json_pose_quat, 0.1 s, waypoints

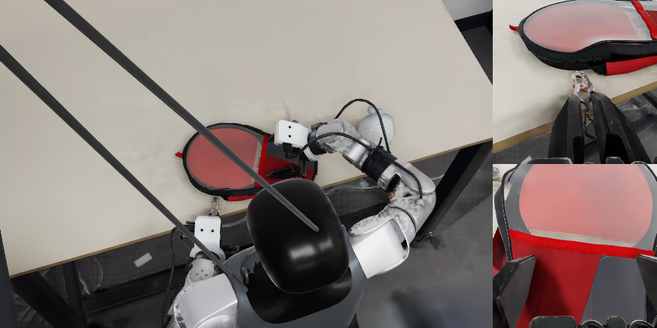R 322 -94 38, 31 71 -63, 93 -37 4, 78. L 241 60 21, 85 -38 -36, -41 -91 -1, 8. Camera -238 158 1187, 44 -15 -89, -33 -94 0
{"right": {"position": [0.322, -0.094, 0.038], "rotation": [0.227, -0.742, -0.514, -0.366], "gripper": 0.078}, "left": {"position": [0.241, 0.060, 0.021], "rotation": [0.116, 0.807, -0.175, 0.552], "gripper": 0.008}}

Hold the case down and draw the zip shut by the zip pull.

{"right": {"position": [0.312, -0.100, 0.021], "rotation": [0.231, -0.757, -0.511, -0.337]}, "left": {"position": [0.260, 0.081, 0.028], "rotation": [0.113, 0.853, -0.204, 0.466], "gripper": 0.000}}
